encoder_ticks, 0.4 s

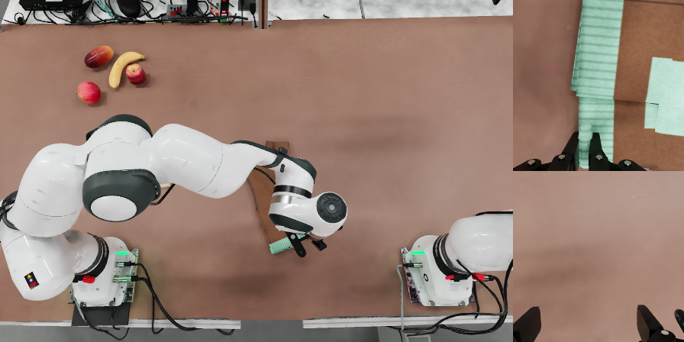R joints -2 -1 -4 -85 0 80 0, 524 -573 497, -7 -1 -100, -8 -100 2, 90. L joints -59 45 -29 -98 31 135 140, 69 -133 17, -1 0 -100, 89 46 -1, 12. Camera -94 19 1036, 36 2 -93, 0 -100 -2
2026,2040,2008,1086,2047,2962,2052,90,1381,2560,1714,928,2405,3588,3638,12

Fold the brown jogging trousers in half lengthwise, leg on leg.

2026,2040,2008,1086,2047,2962,2052,90,1416,2498,1662,922,2381,3521,3647,0
